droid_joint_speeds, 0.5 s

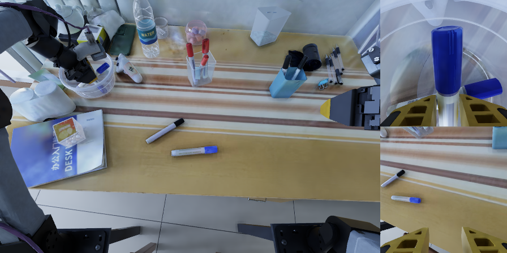R joints -11 63 67 -69 -31 -8, 241 -271 230, 45 44 -78, 17 -90 -40, 25. L joints 8 135 114 -61 20 67, 492 316 43, 17 -32 -93, -87 -49 1, 16. Camera 56 10 545, 43 -2 -90, -2 -100 1

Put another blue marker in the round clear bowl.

[0.00, 0.00, 0.00, 0.00, 0.00, 0.00, 0.74, 0.00, 0.00, 0.01, 0.00, 0.00, 0.00, 0.69]
